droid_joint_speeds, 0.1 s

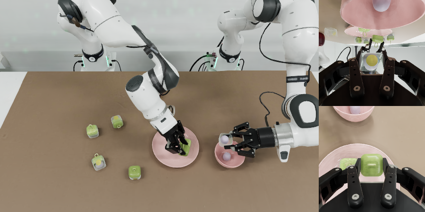R joints 19 36 16 -95 26 161 -65, 660 61 77, 29 54 -79, 94 -32 12, 45. L joints 6 35 -7 -90 -62 98 -55, 658 221 123, -10 -91 -40, 99 -11 1, 44. Camera 1042 -65 880, -59 3 -81, 3 100 2

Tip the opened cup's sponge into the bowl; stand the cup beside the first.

[-0.03, 0.05, 0.03, 0.03, 0.01, -0.02, -0.03, 0.78, 0.01, 0.05, 0.01, 0.08, -0.01, -0.01, -0.03, 0.77]
